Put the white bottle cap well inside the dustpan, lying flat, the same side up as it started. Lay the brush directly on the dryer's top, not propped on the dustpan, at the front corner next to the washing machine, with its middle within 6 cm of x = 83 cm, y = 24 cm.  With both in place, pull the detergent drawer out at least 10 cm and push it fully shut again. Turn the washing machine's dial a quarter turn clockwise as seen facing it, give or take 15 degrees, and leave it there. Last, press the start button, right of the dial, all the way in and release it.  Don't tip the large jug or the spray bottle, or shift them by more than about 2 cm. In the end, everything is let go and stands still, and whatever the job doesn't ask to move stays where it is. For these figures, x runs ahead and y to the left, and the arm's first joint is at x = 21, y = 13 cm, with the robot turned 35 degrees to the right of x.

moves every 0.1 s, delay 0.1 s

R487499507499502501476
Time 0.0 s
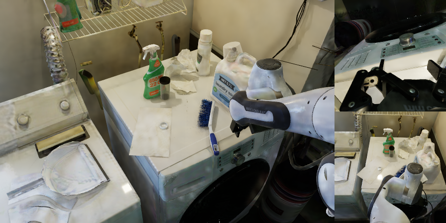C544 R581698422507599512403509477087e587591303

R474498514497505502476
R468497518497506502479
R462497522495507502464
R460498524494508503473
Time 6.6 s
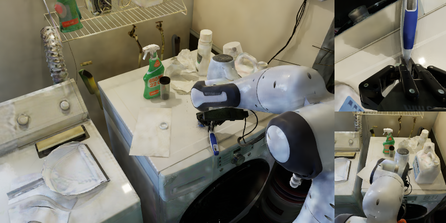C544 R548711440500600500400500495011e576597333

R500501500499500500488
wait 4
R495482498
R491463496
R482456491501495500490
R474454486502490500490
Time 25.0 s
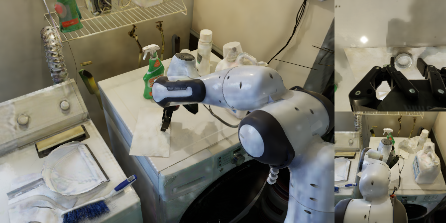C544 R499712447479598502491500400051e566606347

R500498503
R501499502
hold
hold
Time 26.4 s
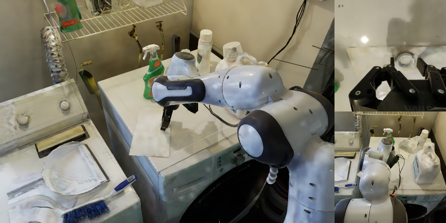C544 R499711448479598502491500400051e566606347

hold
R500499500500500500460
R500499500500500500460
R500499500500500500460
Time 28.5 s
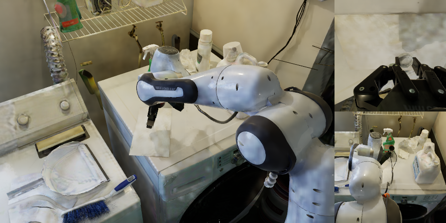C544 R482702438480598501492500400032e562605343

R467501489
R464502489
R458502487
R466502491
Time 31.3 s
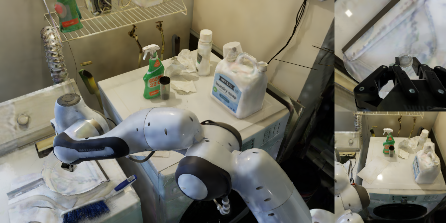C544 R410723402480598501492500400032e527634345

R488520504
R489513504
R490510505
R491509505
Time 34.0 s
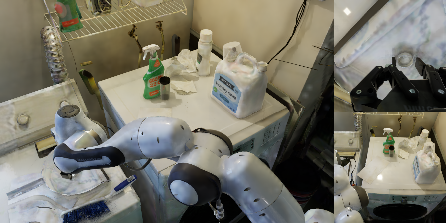C544 R407733403479598502491500400047e524641347

hold
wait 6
R508478499500499500500
R514456498501497500500
R529439498502494500500
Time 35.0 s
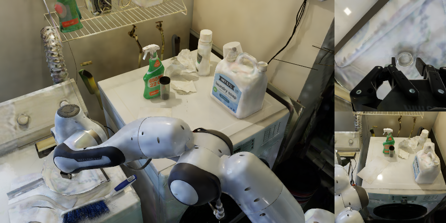C544 R407730404478597503491501400047e526638346

R543430495502491500500
R555443492501490499500
R562460489500489499500
R558476487500490499500
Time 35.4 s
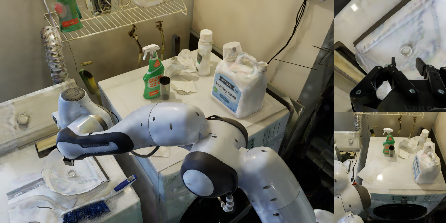C544 R416711407477597506497505400047e534625344

R557487487500490500500
R555491487500490501500
R556491487500490501500
R544492487500492501500
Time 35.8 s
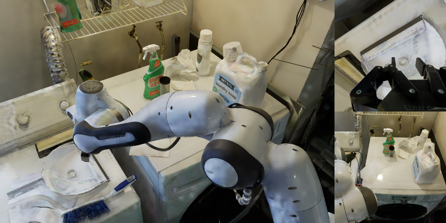C544 R431709407476597505505507400047e543614341

R544490488500493501500
R544488488501492502500
R549488489501491502500
R539489490501493502500
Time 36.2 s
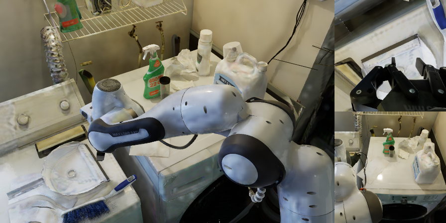C544 R443707407476597505511508401047e551607338

R541489490501493502500
R542489489501492502500
R547488489502491502500
R537489490501493502500
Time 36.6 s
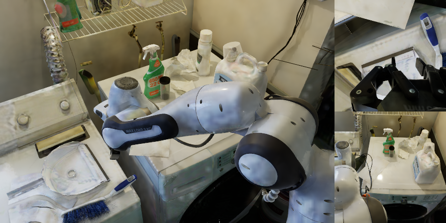C544 R455705407475597505516509402047e558602333

R539489490502492502500
R540490489502492502500
R545491489502491503500
R549492489503491503507
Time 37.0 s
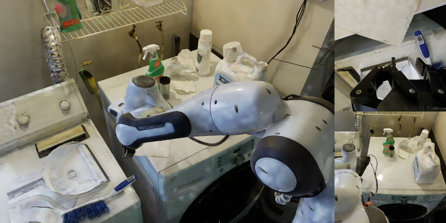C544 R466704406474596505521510403047e564597327

R551492488503491502507
R552492488503491502505
R539492488503492502500
R539493488503492502507
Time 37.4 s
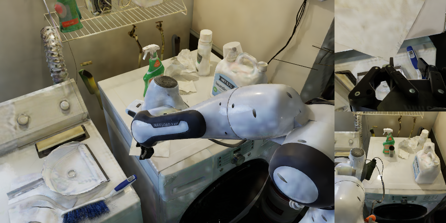C544 R480703405472596504528512405054e570594320

R540494488503492502507
R545495488503492503506
R536495490503493502500
R537495489503493502508
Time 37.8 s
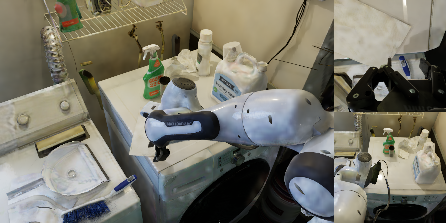C544 R492703403471596504533514407061e575592313

R538496487504492503508
R543496486504491503508
R534496489503493503500
R535497490503493502508
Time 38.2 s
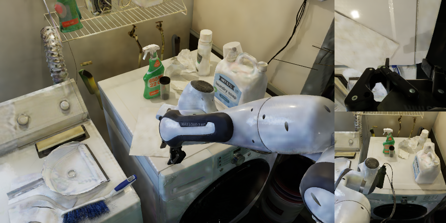C544 R504704401470595504538516409069e579591307

R537498491503492503508
R541500492503491503506
R543506497503493503500
R539509501502495502500
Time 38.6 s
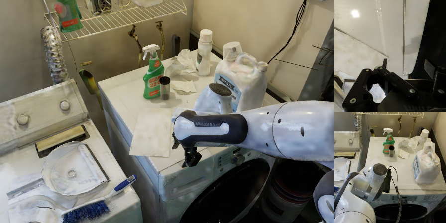C544 R516706400469595505543518411077e583591303

R533510503502496502500
R524510506502497502500
R517509507502497502500
R512508508502497502500
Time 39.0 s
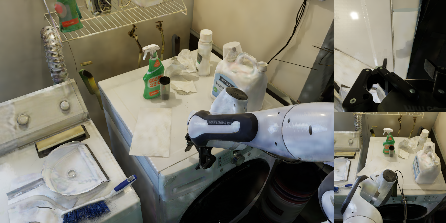C544 R526710401469595505544519412077e584591302

R508507508502498502500
R506506508
R504505508
R504504507
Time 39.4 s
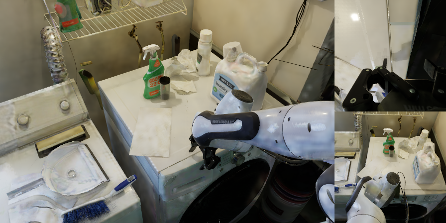C544 R529713403468595505543520412077e584591304

R504504507
R504504508
R503502507
R500500506
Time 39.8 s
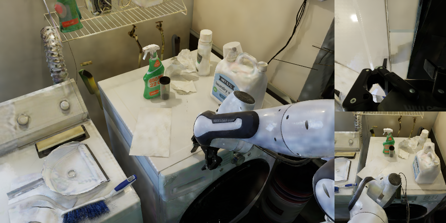C544 R531715404468595505543520412077e584591305

R498499504
R497497504
R497497504
R497497504
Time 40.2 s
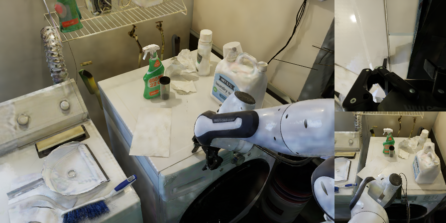C544 R531715404468595505544520412077e584591306

R497497504
R498498503
R498498503
R497498502
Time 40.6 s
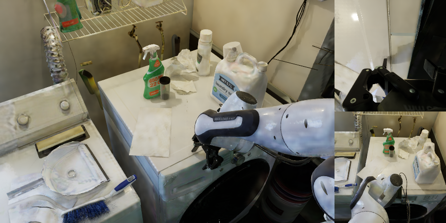C544 R531715405467594506545521413077e584591306

R498499501
hold
hold
hold
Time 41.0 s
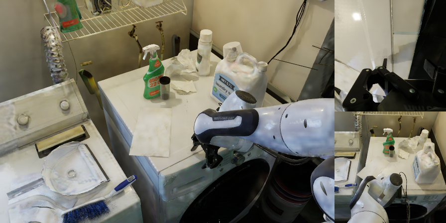C544 R531715405467594506545521413077e583591306

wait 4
R501504497
R502508496
R503510493
R505510490
R508508487
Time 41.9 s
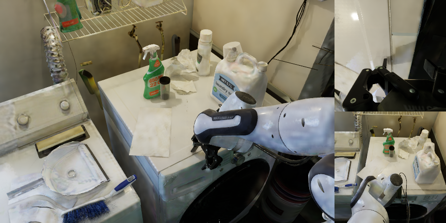C544 R531716404467594505544520413077e583591306

R510506484
R513505480
R516506474
R522506465499499498500
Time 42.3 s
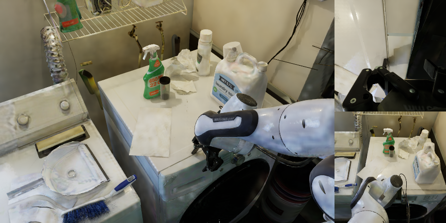C544 R532717402466594505545521413077e584591305

R527506458497498497500
R531504451495497495500
R533501449493497494500
R532500451493497494500
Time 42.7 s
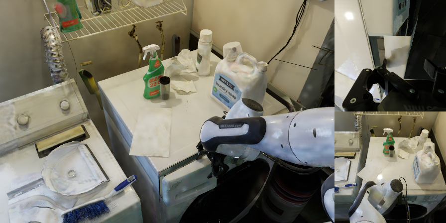C544 R537717394468595501547516413077e586591298

R525500461495499495500
R522500466496499496500
R520500470496500496500
R519500471496500496500
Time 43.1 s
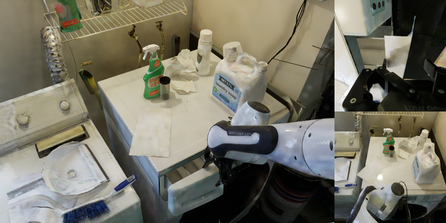C544 R542717386470595496549511413077e588592292

R517500473496500496500
R516500476497500496500
R515500478497500496500
R514500479498500496500
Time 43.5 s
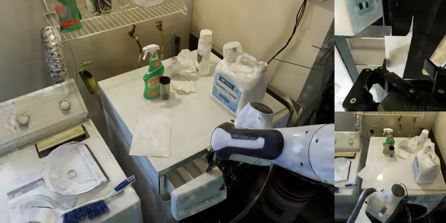C544 R544717382472596493549508413077e589592288

R514500479498500496500
R514500479498500496500
R512500482498500497500
R510500485499500497500
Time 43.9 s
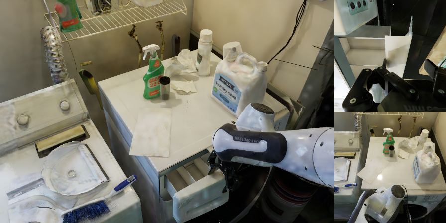C544 R546717379473596491550506414077e590593286

R509500487
R508500488
R508500489
R508500489
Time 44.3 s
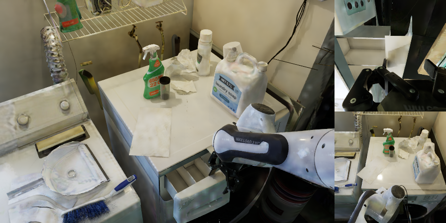C544 R546717379474596490550505414077e590593285

R507501490
R505501493
R503501496
hold
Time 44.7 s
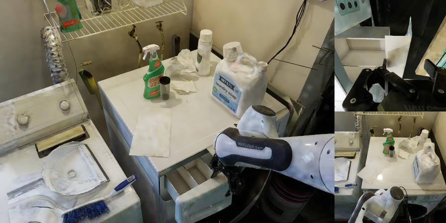C544 R548717376476597490550504414077e591594282

hold
R499500502
R499500503
R498500502
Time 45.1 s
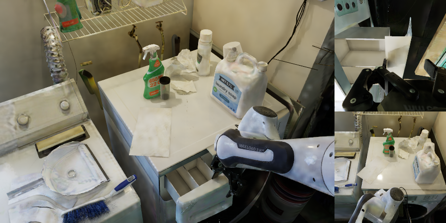C544 R549717376476597491550504413077e592594281

R498500502
R498500502
R498500502
R498500502
R498500502
R498500502
R498500503
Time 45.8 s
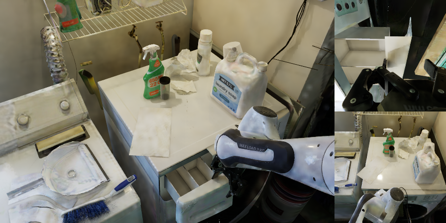C544 R548717375476597490550504414077e592594282

R499499503
R499499503
R500499503
hold
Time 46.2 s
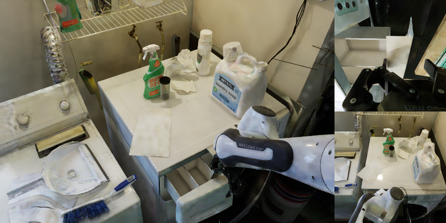C544 R548717376476597490550504414077e592594282

hold
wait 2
R493503514506502504500
R486506527511503507500
R486506524510503507500
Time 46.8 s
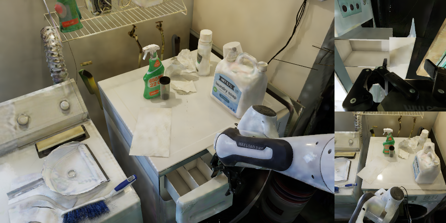C544 R547716380474596495548509413077e592593284

R483505526511503508500
R481502530513503509500
R484501525512503508500
R482500528512503508500
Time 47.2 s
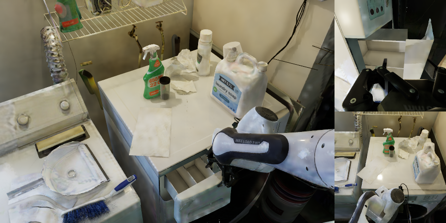C544 R542716389466594508544523413077e592592289

R480500532513503508500
R483501528511502507500
R482502529509502505500
R483502529507501503500
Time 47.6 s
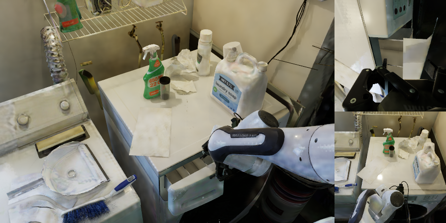C544 R537715398460589520538536415077e593592294

R483502529506501503500
R487502522504500502500
R488503520
R490503517
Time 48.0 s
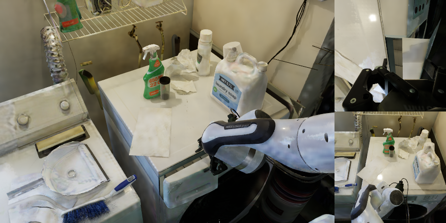C544 R533715404458587524537540416077e591591301

R491503516
R492503515
R493503512
R494503511
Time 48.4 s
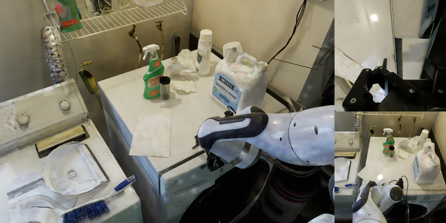C544 R531715408458587524537541416077e589591305

R494503511
R494503511
R494503510
R496503508
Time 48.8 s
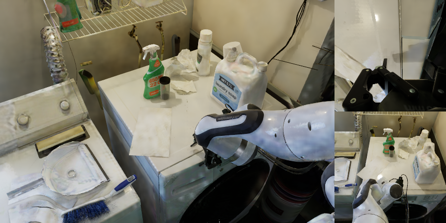C544 R529715411458587524537541416077e587591307

R497503505
R497503505
R497503505
R497503505
R497503505
R497503505
R497503505
R506497504498506504500
R514491502495513507500
R522485501493519510500
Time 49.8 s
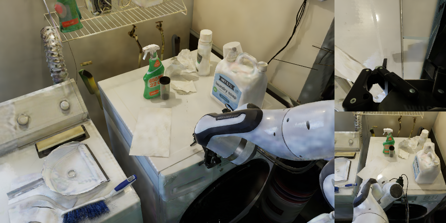C544 R530715411458587525532540414077e588591307

R527480498491521513500
R528479493491522515500
R529480488490522515500
R529486486490522515500
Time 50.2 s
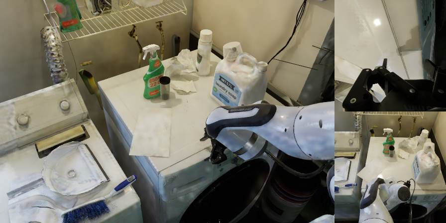C544 R539710414454585528508535407077e591591304

R529491485490522515500
R530496486490522516500
R531500488490522515500
R531501489490522515500
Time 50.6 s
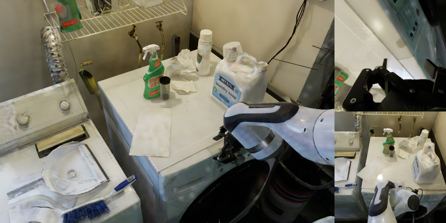C544 R549709413450581531482525405077e594591299

R530501490490523515500
R529502491490523515500
R528502491491522516500
R526503492491522516500
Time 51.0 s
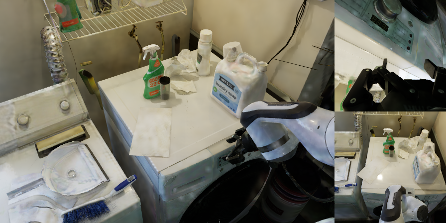C544 R560711413448578535458512410077e597592298

R525504492491522515500
R524505493491522515500
R523507493491522515500
R524512494491522515500
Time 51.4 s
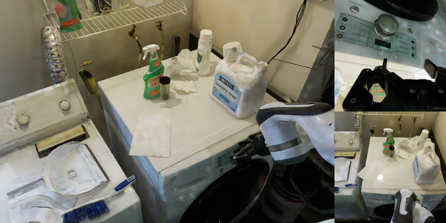C544 R569713413447574541438498422077e598592298

R526518495490523515500
R524523496490523515500
R522527497490522514500
R518529499490522514500
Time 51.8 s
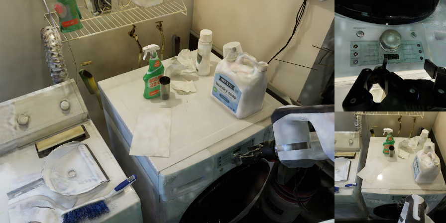C544 R577718413447570547422481440077e598592301

R515530502490521513500
R507529508493515509500
R500526511496509505500
R496523512498504502500
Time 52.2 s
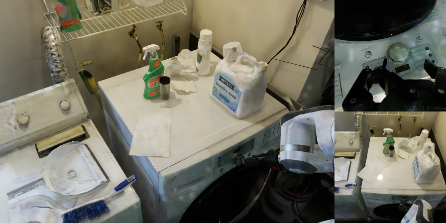C544 R580725413447568551416467457077e595592309

R494520512
R494516510
R494513509
R494511507
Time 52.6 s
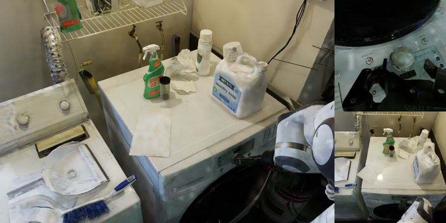C544 R579730416448569550416466459077e591592318

R494510506
R494509505
R493509505
R494507504
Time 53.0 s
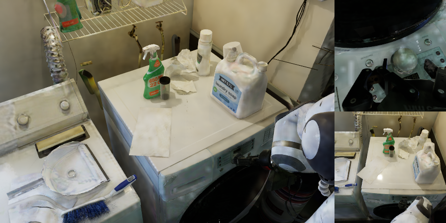C544 R577732418448569551415466459077e589593322

R496505502
R497504501
R497502500
R497502499
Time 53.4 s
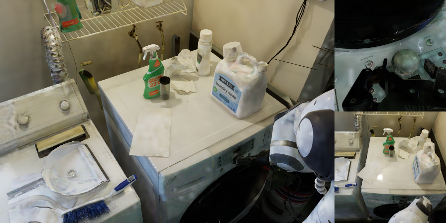C544 R577733419448569550415466459077e588593324

R497502499
R497502498
R498501498
R499501498
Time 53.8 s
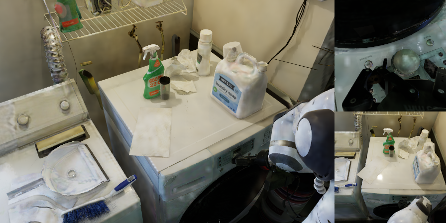C544 R576733419448569551415467458077e587593324

hold
hold
R501500498
R501499498
hold
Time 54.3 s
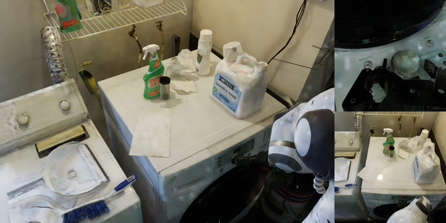C544 R576734419448569551415467458077e587593324

hold
hold
hold
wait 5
R499499500500500500460
